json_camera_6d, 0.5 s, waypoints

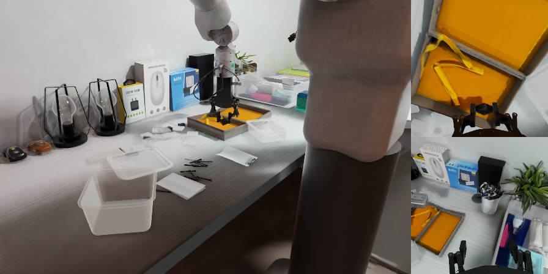R 318 -362 1064, -77 39 50, 34 -40 85, 70. L 60 -62 937, 1 90 43, 95 13 -28, 28. Camera 361, 0 -92 -39
{"right": {"position": [0.318, -0.362, 1.064], "rotation": [-0.536, -0.825, -0.177, 0.343, -0.405, 0.848], "gripper": 0.070}, "left": {"position": [0.060, -0.062, 0.937], "rotation": [0.310, -0.416, 0.855, 0.951, 0.125, -0.284], "gripper": 0.028}}

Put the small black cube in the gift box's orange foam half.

{"right": {"position": [0.318, -0.362, 1.064], "rotation": [-0.536, -0.825, -0.177, 0.343, -0.405, 0.848], "gripper": 0.070}, "left": {"position": [0.062, -0.046, 0.941], "rotation": [0.308, -0.415, 0.856, 0.951, 0.123, -0.282], "gripper": 0.021}}
